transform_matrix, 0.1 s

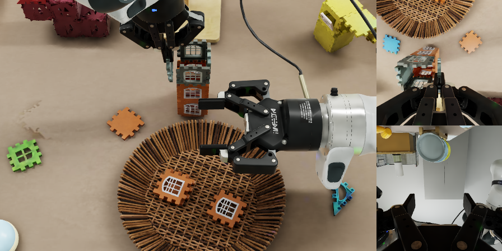R 391 -2 186, -5 100 0, -100 -5 0, 72. L 547 56 150, 1 -9 -100, -3 100 -9, 6. Camera -7 2 867, 50 2 -86, 4 -100 0
right matrix: -0.001 -0.999 -0.050 0.391 -0.005 -0.050 0.999 -0.002 -1.000 0.002 -0.005 0.186; gripper: 0.072
left matrix: -0.999 -0.030 0.012 0.547 -0.031 0.996 -0.088 0.056 -0.009 -0.088 -0.996 0.150; gripper: 0.006

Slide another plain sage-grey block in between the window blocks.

left matrix: -1.000 -0.030 0.010 0.548 -0.030 0.996 -0.088 0.053 -0.007 -0.088 -0.996 0.150; gripper: 0.000
